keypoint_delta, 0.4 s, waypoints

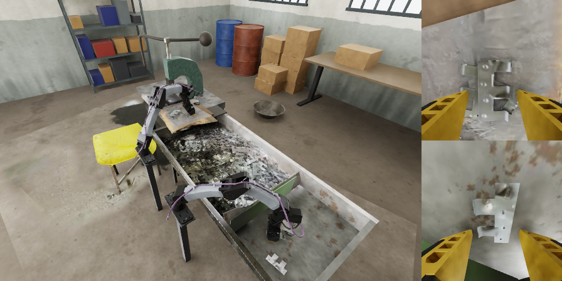R 329 1054 546, 0 100 2, -26 2 -97, 72. L -162 858 1438, 25 96 11, 48 -2 -88, 72. Camera 1067, 0 62 78, 100 0 0

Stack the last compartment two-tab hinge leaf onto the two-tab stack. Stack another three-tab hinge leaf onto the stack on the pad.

R500502500504499505501500497 L502499501498499502503499495
